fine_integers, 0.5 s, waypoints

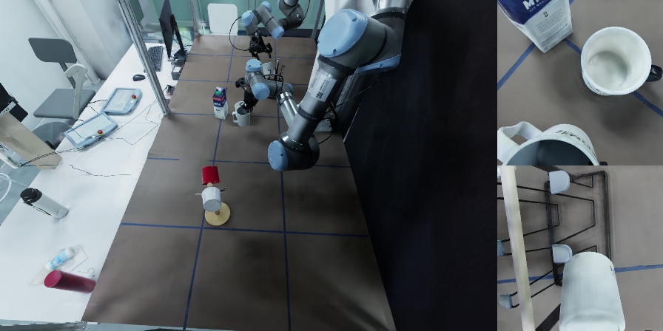R 314 -400 194, -41 -10 -91, 90 -23 -38, 88. L 413 115 152, 9 -12 -99, -79 -62 0, 5. Camera 377 1132 1020, 2 -57 -82, -100 -4 1
31409,-39990,19411,-22567,-18195,5759,8757,41258,11507,15163,27605,-13414,2035,542

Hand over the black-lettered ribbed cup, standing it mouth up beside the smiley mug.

29869,-40376,15830,-22589,-18329,5827,8760,41412,11562,12240,27643,-13424,1894,12
